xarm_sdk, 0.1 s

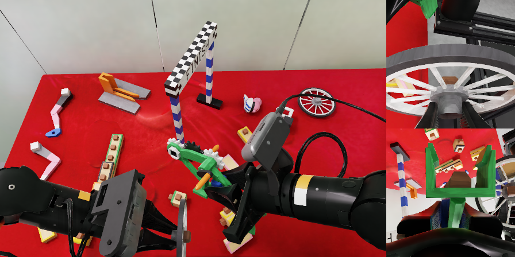R 164 -29 267, 32 74 -59, -82 53 22, 24. L 89 49 256, -17 -79 -60, -97 4 23, 16. Camera 13 -3 693, 52 3 -85, -1 -100 -4
right.set_servo_cartesian([163.7, -29.0, 267.0, 159.6, 50.9, -138.9])
right.set_gripper_position(204)
left.set_servo_cartesian([88.7, 48.6, 256.4, 159.2, -50.4, -75.8])
left.set_gripper_position(138)

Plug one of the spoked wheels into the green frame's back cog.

right.set_servo_cartesian([165.6, -27.1, 272.0, 160.0, 51.9, -138.3])
right.set_gripper_position(0)
left.set_servo_cartesian([90.4, 45.2, 271.5, 152.4, -53.8, -67.4])
left.set_gripper_position(0)
